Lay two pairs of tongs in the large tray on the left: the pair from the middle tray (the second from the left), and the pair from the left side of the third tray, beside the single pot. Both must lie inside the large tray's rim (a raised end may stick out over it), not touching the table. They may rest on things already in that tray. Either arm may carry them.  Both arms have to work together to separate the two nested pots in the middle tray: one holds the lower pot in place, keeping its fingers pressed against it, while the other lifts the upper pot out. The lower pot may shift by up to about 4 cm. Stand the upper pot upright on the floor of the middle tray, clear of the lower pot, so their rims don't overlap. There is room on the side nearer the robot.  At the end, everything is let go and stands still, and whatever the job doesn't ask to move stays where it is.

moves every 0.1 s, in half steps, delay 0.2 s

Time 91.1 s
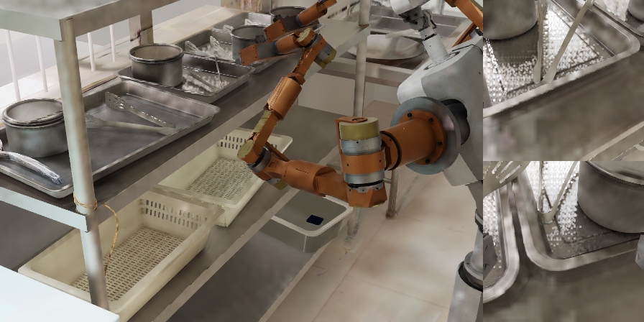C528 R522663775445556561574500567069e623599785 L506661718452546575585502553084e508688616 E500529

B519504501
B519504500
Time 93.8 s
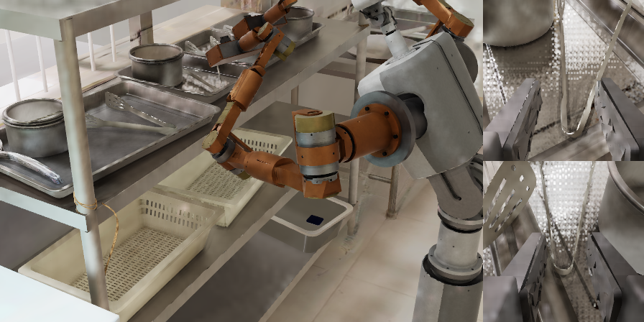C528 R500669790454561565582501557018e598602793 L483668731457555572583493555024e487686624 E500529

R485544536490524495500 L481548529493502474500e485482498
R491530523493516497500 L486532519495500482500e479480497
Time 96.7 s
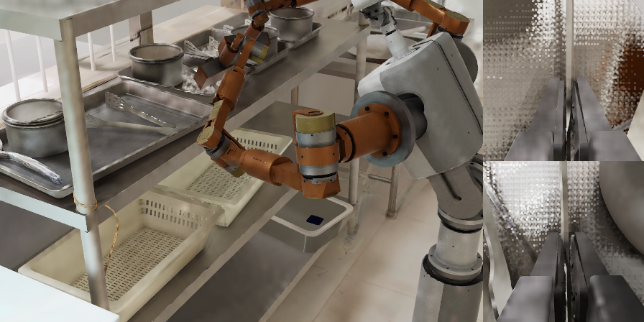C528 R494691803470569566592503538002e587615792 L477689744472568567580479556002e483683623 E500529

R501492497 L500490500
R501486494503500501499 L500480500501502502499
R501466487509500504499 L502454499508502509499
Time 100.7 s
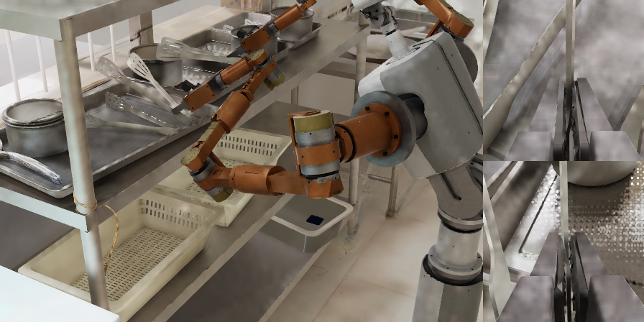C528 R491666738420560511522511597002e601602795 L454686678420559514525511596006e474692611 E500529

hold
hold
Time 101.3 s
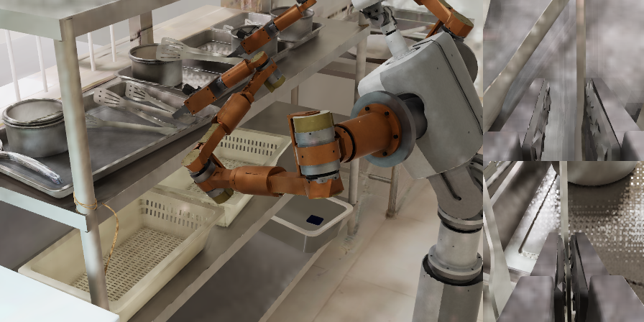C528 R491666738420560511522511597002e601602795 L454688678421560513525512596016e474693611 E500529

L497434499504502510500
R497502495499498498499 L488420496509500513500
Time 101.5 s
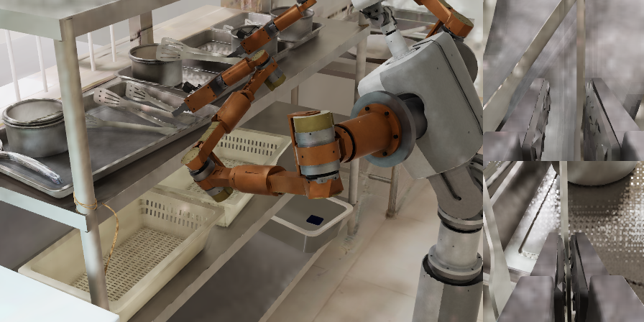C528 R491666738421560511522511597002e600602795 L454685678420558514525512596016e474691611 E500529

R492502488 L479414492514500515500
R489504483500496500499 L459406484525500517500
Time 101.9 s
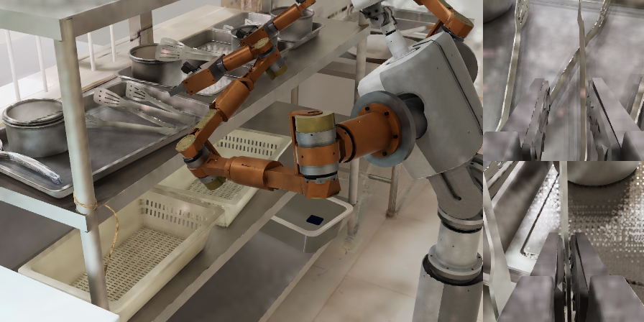C528 R490666738421560510521512597002e600602794 L451668677415549519525506597016e470683612 E500529

R478504462502492499499 L443420475530496517500e472498471
R475504450502490499499 L454442480526496514500
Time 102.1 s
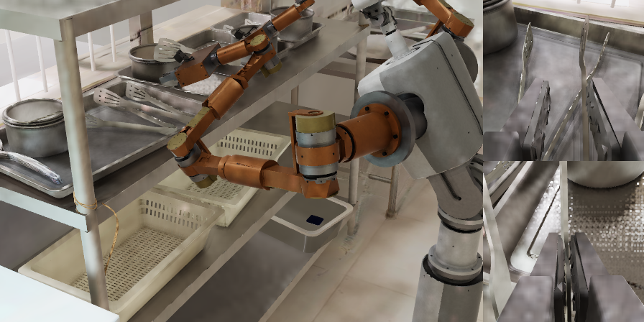C528 R489666735420559509519511597002e599602793 L445657675411539524525495597016e465681608 E500529

R471502440502488499499 L460458483521496510500
R459504417503482501499 L460466483521496508500
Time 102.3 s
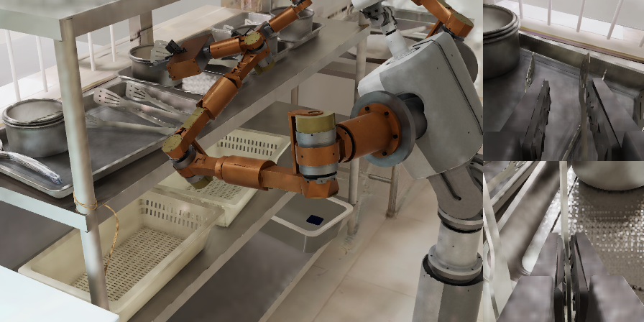C528 R486666731420559507516511598002e595602791 L440649673409531527524486596016e462681605 E500529

R449504398503478501499 L459468481523496509500
R443506382503476501499 L458474479523494509500
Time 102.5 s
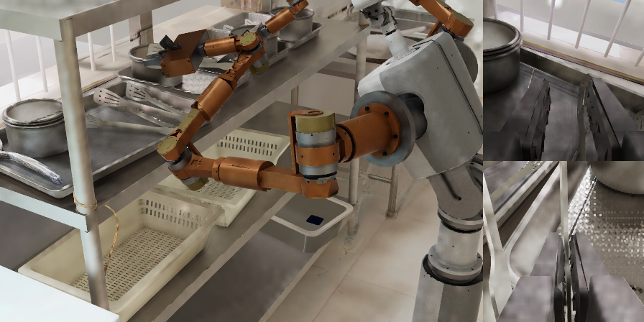C528 R483666724420559503511510599002e591602787 L436644671408526528523479595016e460681603 E500529

R439506375504474500499 L458478479522494508500
R433508374504472500499 L464482485518496505500
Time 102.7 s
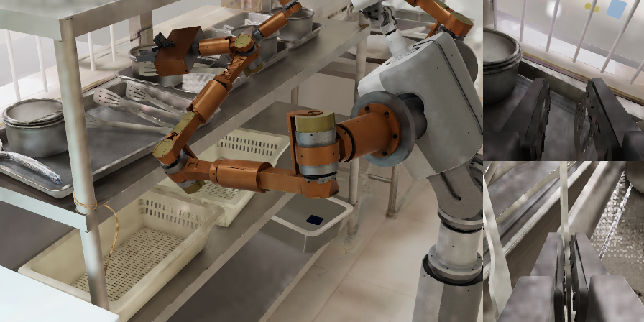C528 R477666713419559497503509600002e584603782 L432641669406520529523472593016e458681599 E500529

R430510376503474501499 L471486488515496505500
R425516379503474501499 L480490491511496502500
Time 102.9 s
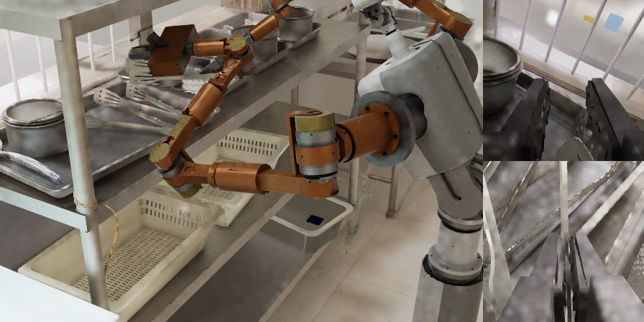C528 R470666700420559490493506600002e577605774 L428639667405515528522465591016e456682596 E500529

R422520382503474501499 L486494493507498503500
R418522386503474501499 L492498495
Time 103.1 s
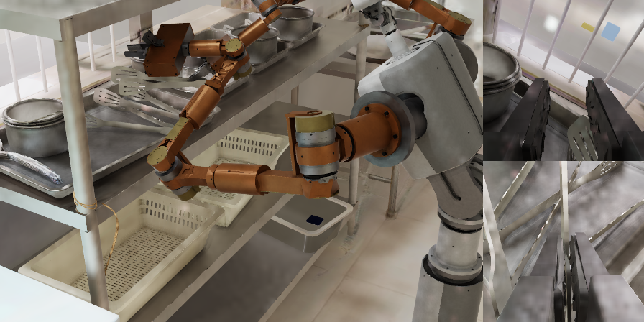C528 R462667687421559484483505598002e570608766 L425637666405512528521461589016e455683595 E500529

R418524386503474501499 L496500498e504508502
R422522393501476502499 Le506508506
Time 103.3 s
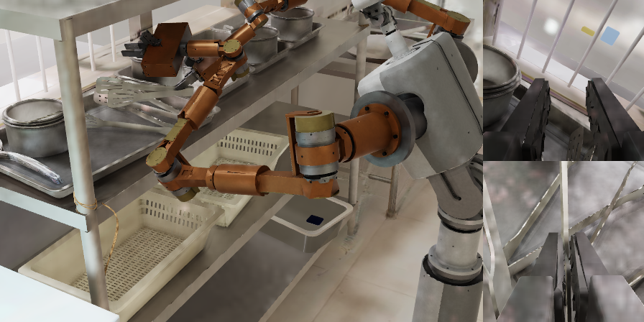C528 R454669676422558477473502596002e563613758 L424636665404511527521459589016e455683594 E500529

R427522397501478502499
R443528418501484497499
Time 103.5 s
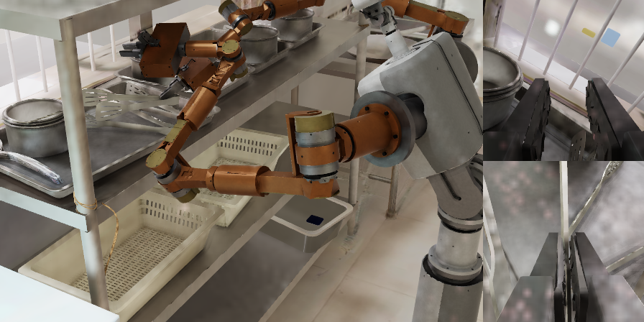C528 R445670664424558470464501593002e557620748 L423636665404510527521459589016e455684593 E500529

R459534436501486494499
R477544465504492491499
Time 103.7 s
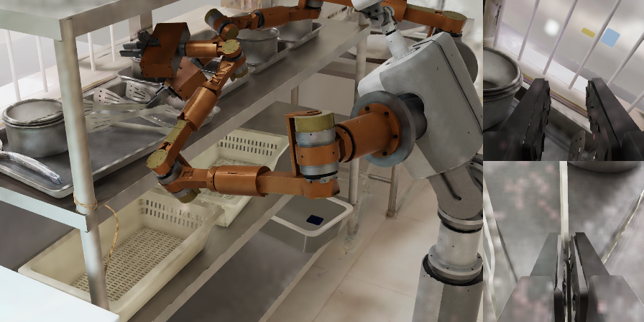C528 R437672654427558465457499590002e552627738 L423636665404510527521459589016e455684593 E500529

R491554482504498488499
R497558492506500487499
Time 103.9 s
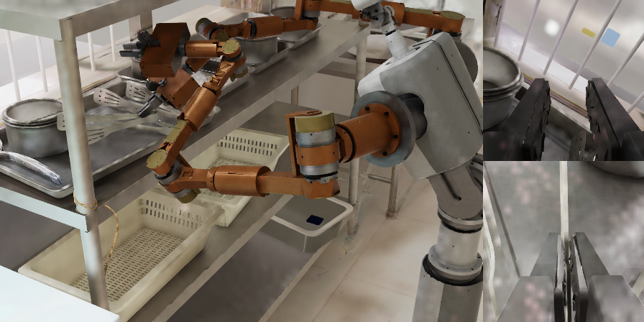C528 R434676649430560463453499588002e550632731 L423636664404510527521459589016e455684593 E500529

R502558496508500486499
R502544496505500490499
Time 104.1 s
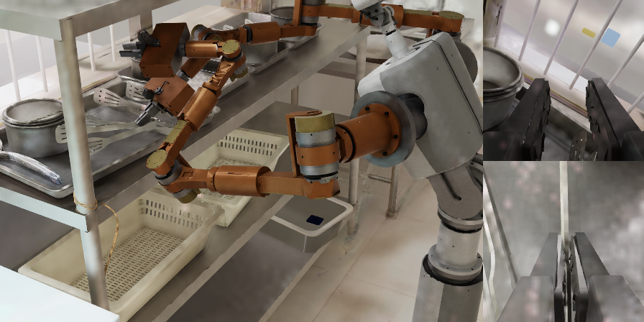C528 R433682648433564464452499588002e549635726 L423636664404510527520459589016e455684593 E500529

R501530497503500493499
R500516500
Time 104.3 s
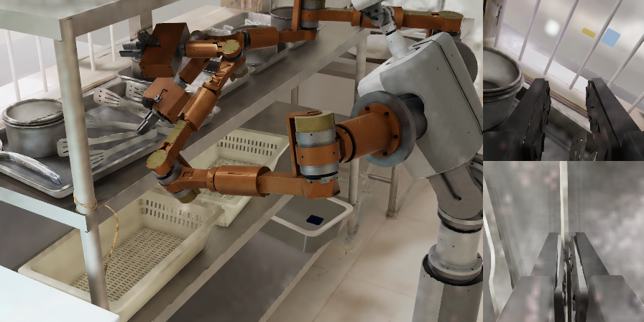C528 R433688648436568466453500588002e548637722 L423636664404510527521459589016e455684593 E500529

R502508499
hold
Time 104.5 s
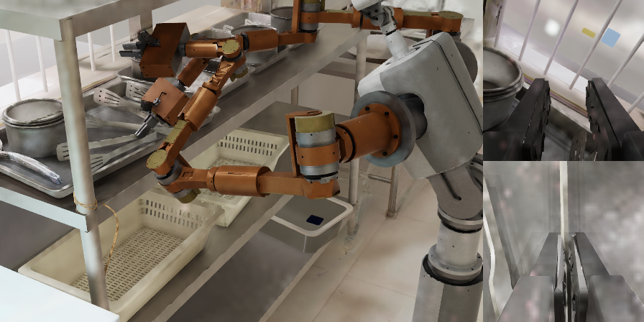C528 R432689647436569466453500588002e548638721 L423636664404510527521459589016e455684593 E500529

hold
R501502502502500499517 L498502501502500499512
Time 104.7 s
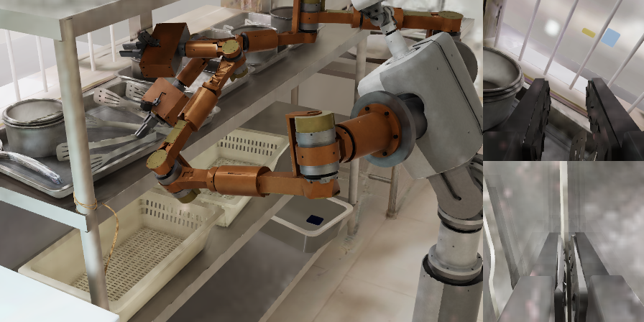C528 R432689647436569466453500588002e548638720 L423636664404510527521459589016e455684593 E500529

R501502502502500499517 L498502501502500499512
R499502498500500500506
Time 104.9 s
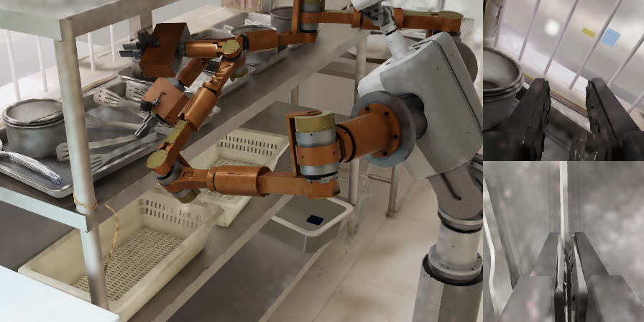C528 R433689647437569466452500588007e548638720 L423636664404510527521459589020e455684593 E500529

hold
hold
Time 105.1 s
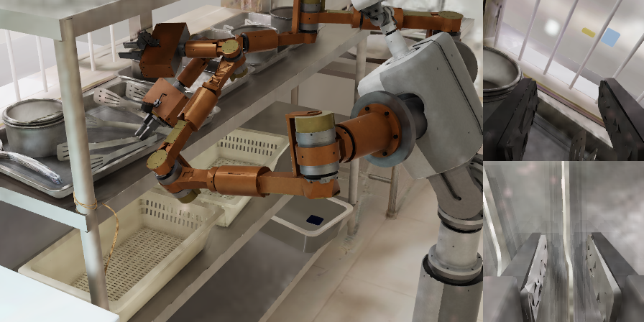C528 R433690647437570466452500588018e548638720 L423636664404510527521458589028e455684593 E500529

hold
R500490500498500501500
R500480500
R500454500497500507500
R498434501495500510500
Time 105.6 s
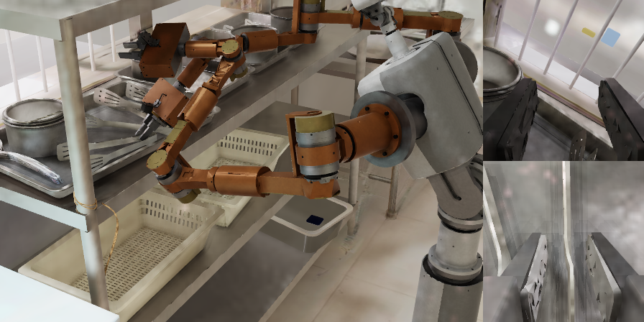C528 R433689646437570466452500588018e548638720 L423636664404511527521458589028e455684593 E500529

R502430515493502512500 L499502506
R507436526493504512500 L499504510497502499500
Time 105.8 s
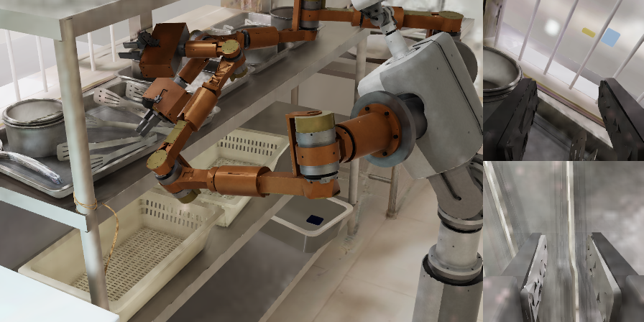C528 R433684646436568465452500588018e549635722 L423636664404511527520458589028e456684593 E500529

R518458558495508510500 L499504510
R526476583496512509500 L499504510
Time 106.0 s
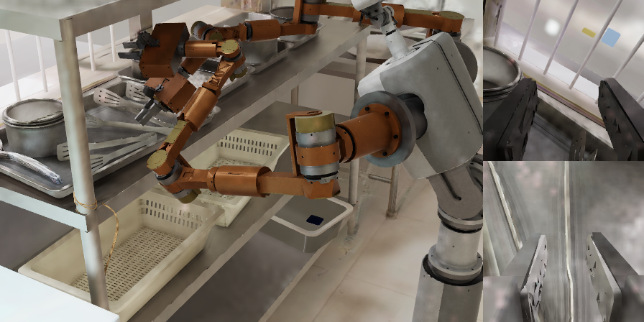C528 R434677647432564463453501588018e549632727 L423636665404511527520458589028e456684593 E500529

R534488613496516509500 L498506515497504499500
R540490626498518511500 L497506518497506499500
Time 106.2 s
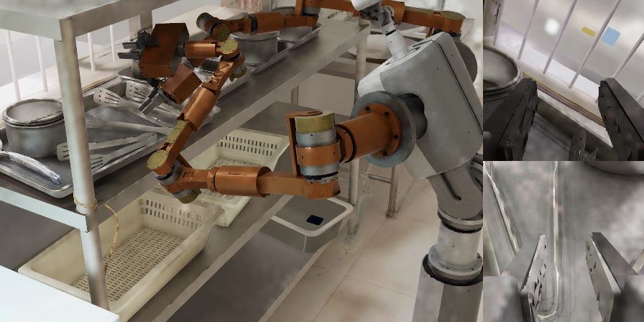C528 R436673653429560464456501590018e551628736 L422636665404511527521459589028e456684593 E500529

R542488637498520511500 L498508523496506498500
R544488633498520511500e557470608 L498510527494506499500
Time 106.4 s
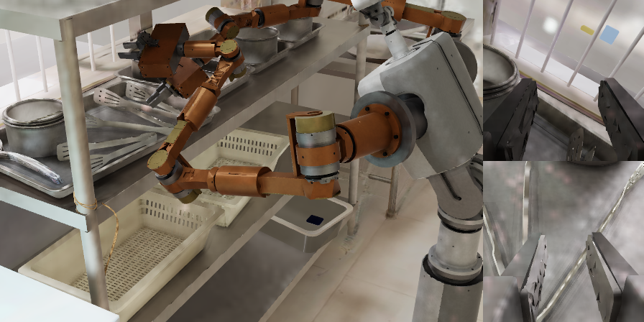C528 R440672665425558468462501592018e555623748 L422637667405511529522459589028e456684593 E500529

R542490637499520513500e558482603 L496512538493508500500
R540494638498520511500 L493512545492510498500
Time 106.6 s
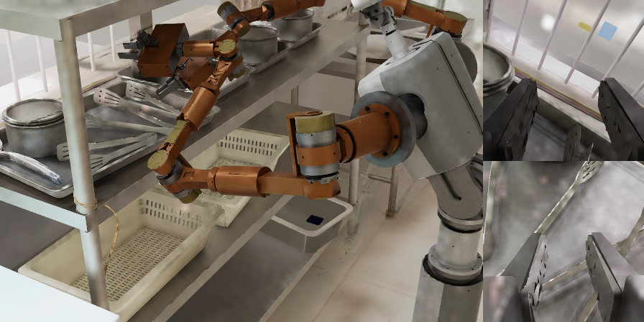C528 R445671679420554473469501595018e561619759 L422638669406512531524461589028e456684593 E500529

R537498637499520510500 L494516558492514498500
R536500638499520510500 L493518568489516498500
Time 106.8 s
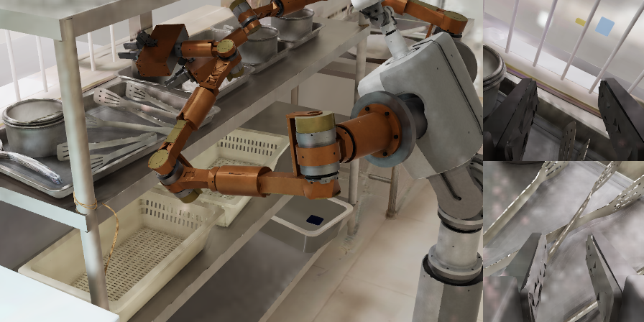C528 R449670693416550478476501597018e567618770 L421639674407514533526463589028e456684594 E500529

R533504638498520508500 L492524581486518497500
R531508639500520507500 L491524591485520498500e516498525
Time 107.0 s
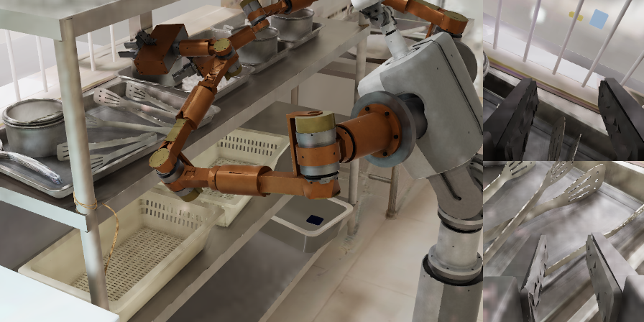C528 R453669707413547484483501598018e573617779 L421641680409516538531466589028e457684595 E500529

R531510639500520507500 L490526596485520498500e518496529
R533510638500520507500 L490526601485522498500
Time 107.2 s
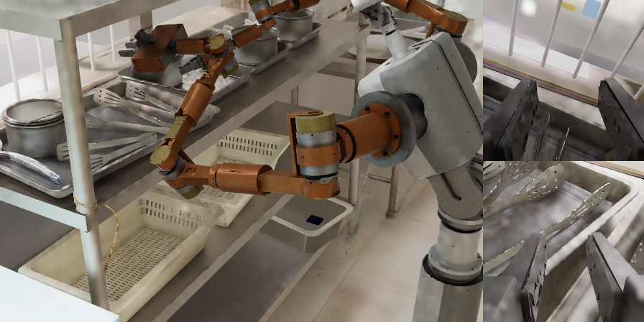C528 R456669721411544491490500599018e580618787 L420643689412519543537471588028e458683597 E500529

R528510622500518507500 L491524591486520500500
R523510608500516507500 L492522581488518500500
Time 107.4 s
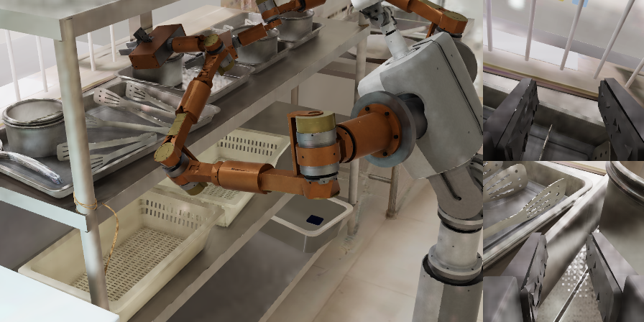C528 R460670735409542497497500600018e586619793 L418646700415522549544476587028e459682600 E500529

R514512574500510504500 L496518571488516500500
R507512548501506502500 L495516563488514500500
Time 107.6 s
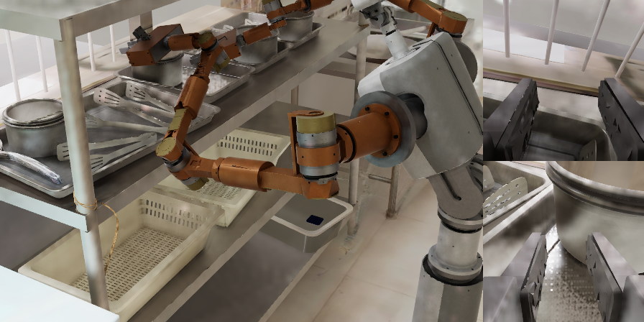C528 R462671748408539503503500600018e592621799 L417649709419525554550480584028e460680603 E500529

R502514529 L495520574488516500500
R498516520500502500500 L494526587487518501500e529478541
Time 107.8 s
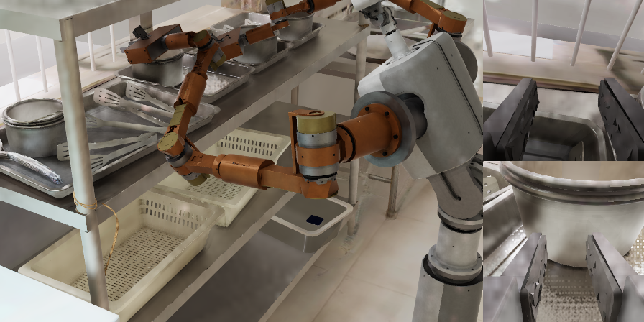C528 R464672756408538507508500600018e596623802 L417650717422527557555484582028e461678605 E500529

R494520513 L494528601483520504500e538470552
R491522508 L493534611482522502500
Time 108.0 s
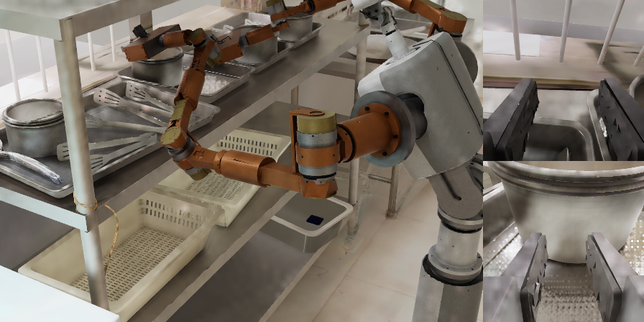C528 R464673758408538507508500600018e597624802 L416653725426529560560488579028e463675609 E500529

R493520504 L497526596485520502500
R494518502 L496520576488514503500
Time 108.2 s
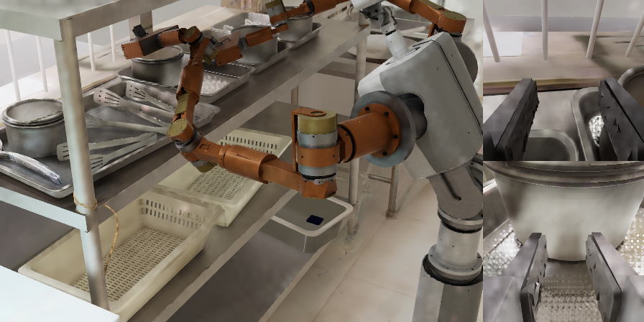C528 R464675759408538508508500600018e597625803 L415657736431533564566494575028e467672614 E500529

R496512500 L500512552492510503500
R497508502 L502506532496506500500
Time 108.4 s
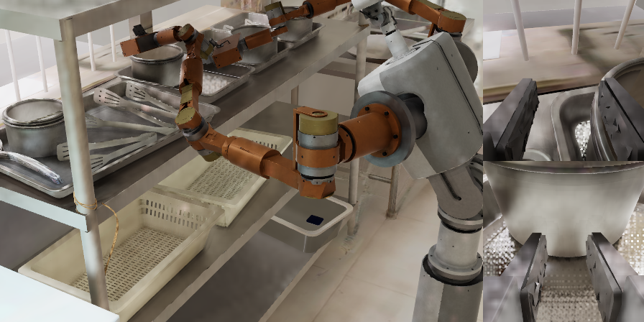C528 R463677760408538508509499600018e596626803 L414659746434536567571498571028e471667619 E500529

R498504501 L500504514
L500500504
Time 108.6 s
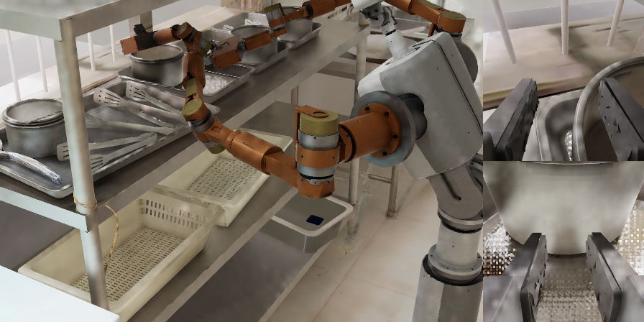C528 R463678760408538508509499600018e596627803 L414661751436537568573500568028e475664623 E500529

hold
hold
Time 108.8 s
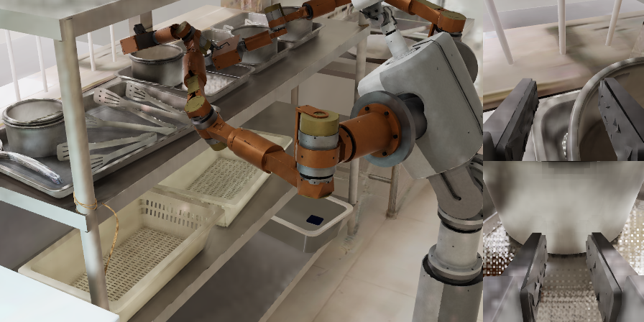C528 R463679761408538508509499600018e596627803 L414661752437538568573501568028e476663624 E500529

hold
hold
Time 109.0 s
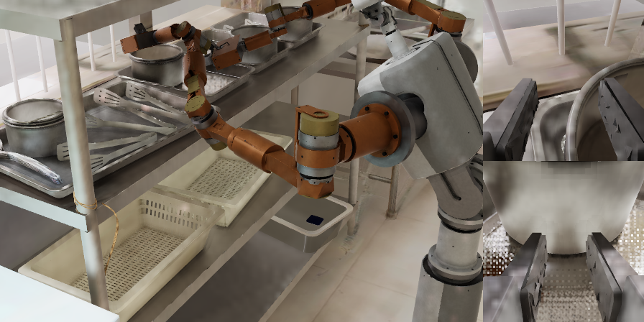C528 R463679761408538508509500600018e596627803 L414661752437537568573501568028e476663624 E500529

R491500501498502501522 L497508502
R484498501498502501522 L495514503
R477500501500500500506 L497520502
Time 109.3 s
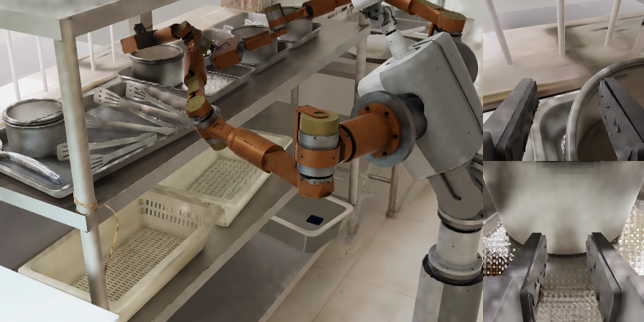C528 R463679761408538508509500600026e596627803 L414661752437537568573501568028e476663624 E500529

R472502501 L497522502
R471504502 L497524502
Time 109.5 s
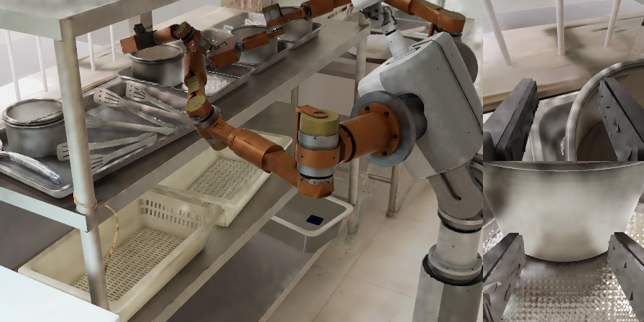C528 R461678761408537509510500600040e595628802 L414661752437537568574501568028e476663624 E500529

R472504501 L498524501
R477504501 L500520500
